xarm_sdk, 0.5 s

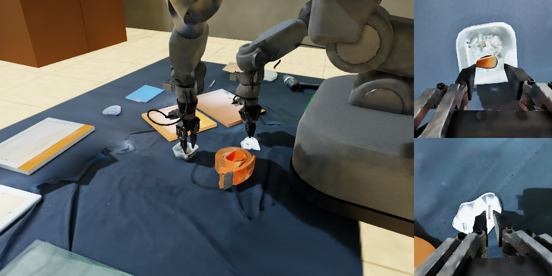R 239 -49 26, -13 7 -99, -48 -88 0, 11. L 402 152 32, 0 -1 -100, -19 -98 1, 41. Camera -72 957 610, 39 -78 -50, -89 -45 0
right.set_servo_cartesian([239.3, -48.5, 26.4, 179.9, 8.3, -28.6])
right.set_gripper_position(93)
left.set_servo_cartesian([401.9, 151.9, 31.8, 179.6, -0.1, -10.8])
left.set_gripper_position(345)

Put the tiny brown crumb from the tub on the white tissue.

right.set_servo_cartesian([247.1, -66.1, 59.5, 180.2, 8.6, -28.6])
right.set_gripper_position(111)
left.set_servo_cartesian([403.7, 155.9, 20.8, 180.1, -0.1, -10.9])
left.set_gripper_position(352)
